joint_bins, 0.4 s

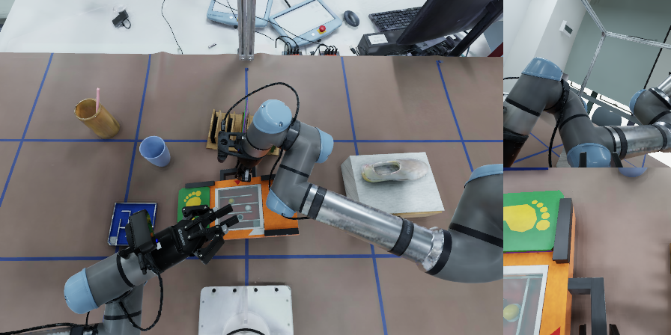R joints 32 -41 70 -64 121 -18, 465 20 52, -8 28 -96, 100 2 -8, 27. L joints -5 -110 -96 -199 -65 -25, 283 32 287, 46 -89 0, -82 -42 39, 28. Camera 191 -3 820, 35 -2 -94, -2 -100 2

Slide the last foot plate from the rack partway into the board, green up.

139 121 164 95 137 120 96 128 128 128 128 128 128 81
